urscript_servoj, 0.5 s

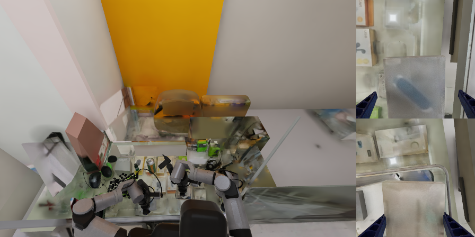R joints -104 -18 84 -70 -94 89 79, 360 13 91, -2 -26 -96, -100 7 1, 68. L joints -50 92 -64 -127 84 53 120, 271 254 42, 4 -25 -97, -99 -16 0, 100. Camera -43 59 1227, 70 3 -71, 6 -100 2
servoj([-1.8125, -0.3200, 1.4705, -1.2275, -1.6469, 1.5523, 1.3817]) # right
rq_move(88) # right
servoj([-0.8687, 1.6043, -1.1227, -2.2133, 1.4587, 0.9295, 2.1029]) # left
rq_move(8) # left

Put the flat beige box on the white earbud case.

servoj([-1.7375, -0.2168, 1.4910, -0.9946, -1.6692, 1.5428, 1.1810]) # right
rq_move(136) # right
servoj([-0.8335, 1.5819, -1.1478, -2.1721, 1.4186, 0.8872, 2.1098]) # left
rq_move(7) # left
